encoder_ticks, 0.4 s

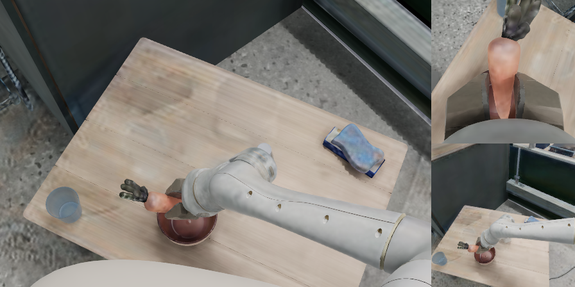R joints -14 42 66 99 -21 39 -49, 469 134 153, 6 55 -83, 98 13 15, 28. Camera 105 -13 1272, 42 6 -90, 13 -99 0
1893,2522,2797,3178,1805,2490,1494,28

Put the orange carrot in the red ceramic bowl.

1904,2545,2781,3193,1777,2462,1506,0
